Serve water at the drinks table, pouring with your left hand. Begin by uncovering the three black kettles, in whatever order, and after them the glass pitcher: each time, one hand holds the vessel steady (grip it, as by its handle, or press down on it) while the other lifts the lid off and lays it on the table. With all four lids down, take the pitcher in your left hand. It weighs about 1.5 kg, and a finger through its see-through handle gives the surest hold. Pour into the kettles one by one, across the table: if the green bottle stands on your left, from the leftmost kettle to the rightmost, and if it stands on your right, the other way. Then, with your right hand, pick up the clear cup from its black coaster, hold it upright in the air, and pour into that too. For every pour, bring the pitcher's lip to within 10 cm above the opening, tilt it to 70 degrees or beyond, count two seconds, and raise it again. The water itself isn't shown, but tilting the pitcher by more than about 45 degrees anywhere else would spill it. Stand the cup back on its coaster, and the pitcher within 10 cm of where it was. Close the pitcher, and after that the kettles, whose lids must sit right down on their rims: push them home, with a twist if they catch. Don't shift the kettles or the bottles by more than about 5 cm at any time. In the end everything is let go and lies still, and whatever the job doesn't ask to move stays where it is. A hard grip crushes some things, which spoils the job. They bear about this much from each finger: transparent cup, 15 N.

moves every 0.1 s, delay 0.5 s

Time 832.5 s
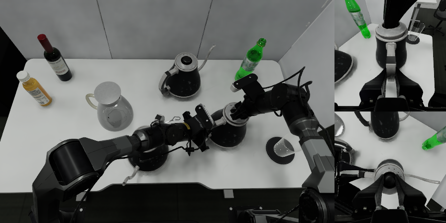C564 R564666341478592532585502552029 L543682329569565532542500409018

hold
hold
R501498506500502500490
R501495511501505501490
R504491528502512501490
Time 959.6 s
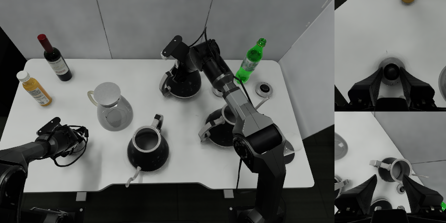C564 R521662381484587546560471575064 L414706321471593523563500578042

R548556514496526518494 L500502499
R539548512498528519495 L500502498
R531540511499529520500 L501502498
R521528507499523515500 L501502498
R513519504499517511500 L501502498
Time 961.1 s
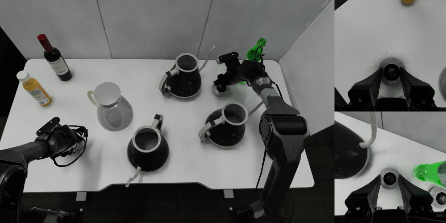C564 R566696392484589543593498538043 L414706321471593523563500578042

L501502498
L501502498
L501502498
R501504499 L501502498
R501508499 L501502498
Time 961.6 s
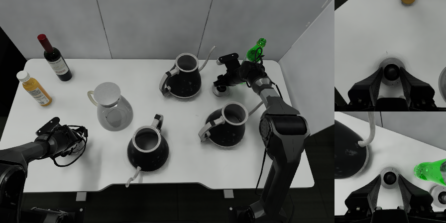C564 R566697391484589543593499536043 L414706321471593523563500578042

R501517499 L501502498
R501523500 L501502498
R500524500 L501502498
R500522500 L501502498
R500514499 L502502498
R500508500 L501502498
R500506500 L501502498
R500505499 L501502498
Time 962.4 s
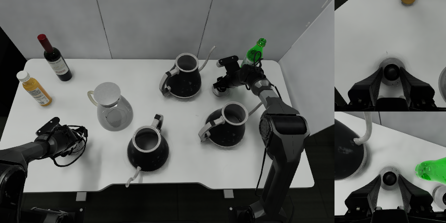C564 R567701391484589544594500535043 L414706321471593523563500578042

R500505499 L501502498
R500505499 L502502498
R500504499499499499460 L501502498500500499460
R500503499499499499460 L501502498500500499460
R500501500499499500471 L502502498499500499471
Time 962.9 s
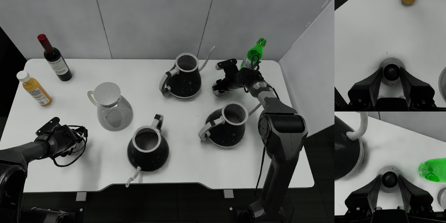C564 R567705391484589544594500535043 L414706321471593523563500578042

R499501500499499500472 L502502498499499500472
R500501500499499499472 L501502498499500500472
R500498500 L501499499
R500496500 L501497498
R499488499 L501489499
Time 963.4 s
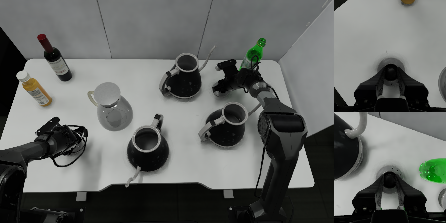C564 R567706391484589543593499536029 L414706322471593524563499578029

R499480499 L501482499
R499474500 L500475501
R500467502 L499470503
R500467505503501501490 L499474504502500500490
R500472505503501501490 L499479503
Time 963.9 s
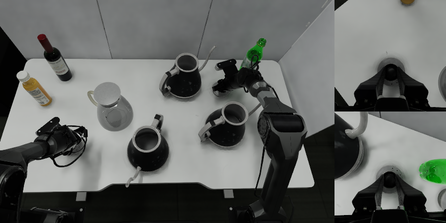C564 R567706390484589542593499536029 L414706321472593524563500577029

R500480504503501500490 L499486503
R500484503503501500490 L499489504
R500486503503501500490 L498491504
R500486503503501500490 L499491504
R500487503503501500490 L499491504
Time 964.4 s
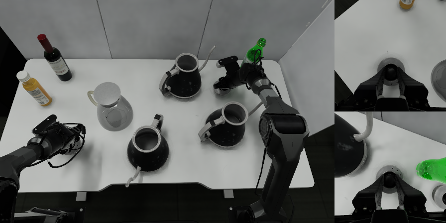C564 R567700390484590540593500537029 L414699320473594523563499578029

R500488503 L499491504
R500490503 L499493503
R499494502 L500496502
R500497501 L500498501
R499498501
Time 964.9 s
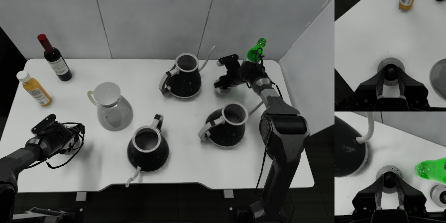C564 R567699390484590540593500537029 L414698320473594523563499577029

hold
hold
hold
R499495498500501500490 L504496502500502500490
R498489496500502500490 L509493503499505500490
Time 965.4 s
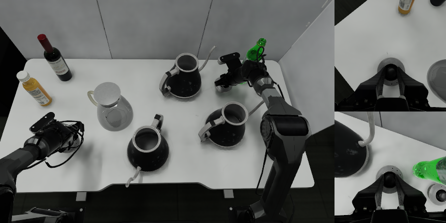C564 R567696390484589542593499536029 L414696321473593524563498578029

R497475488499505501490 L521483506499514500490
R495465479498508501490 L532475508499522499490
R494454468498511501490 L543466507498531499490
R493448462498513501490 L549462506498536500490
R494446458499514501490 L551460503499540500490
R494445457500515502490 L551460500499541500490
R496451451501515502490 L550461497500543501490
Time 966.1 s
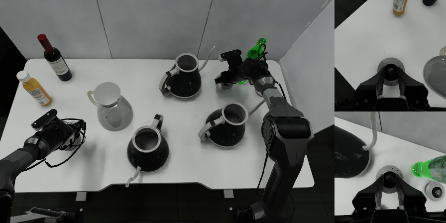C564 R566689389486588545595499533029 L418692323475593526569499572029

R497456447501515502490 L550462494500543501490
R499472438498513501490 L550463491502544500490
R501484431495512499490 L551463489503544499490
R504500427493511499490 L552465485503544498490
R505509426492511499490 L553467482504544498490
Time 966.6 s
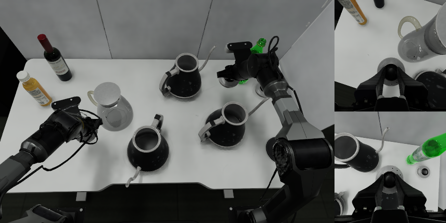C564 R564666377492587549599500517028 L435678326490594534594498534029

R506518436493510500490 L553476479503545499490
R506523446494510499490 L553484477502545499490
R506523464495507499490 L547497477501542501490
R505521476496505498490 L541508478500538503490
R504514488497502498490 L529511484499528503490
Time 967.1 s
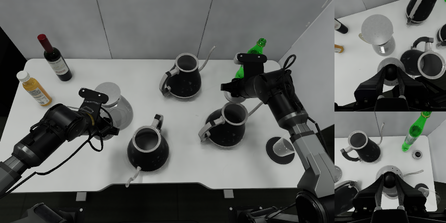C564 R562651349500586551600501498028 L458660322514593535594498467029

R502509494 L520510489499520502490
R502506498 L512506495499510501490
R501505499 L508503498500505500490
R501505499 L505502499
R502506499 L505502500
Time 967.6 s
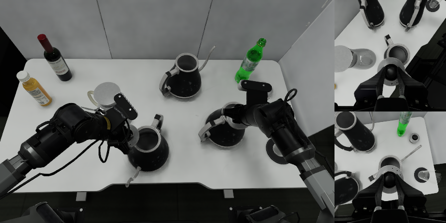C564 R564656331505589546599501487028 L476656313531592523560500420029

R501505499 L504502500
R501504499 L504502500
R500502500 L504501500
L503501501
L502500501
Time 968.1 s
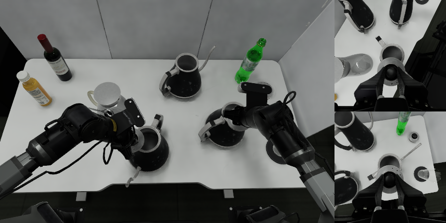C564 R564657330505589546599501487028 L479657311532593519550500413029

L502500501
L501499501
hold
hold
hold
